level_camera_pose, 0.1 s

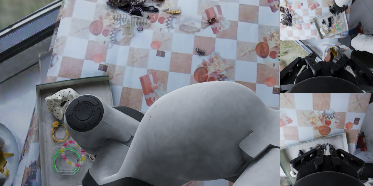R -90 907 177, 2 100 0, -10 0 -100, 18. L -334 624 300, -1 100 3, -18 2 -98, 85. Camera 952, 0 94 35, 100 0 0
R478727294502600500490500400018 L417656325499600503482502402085

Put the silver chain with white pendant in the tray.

R474728294500600499489499401000
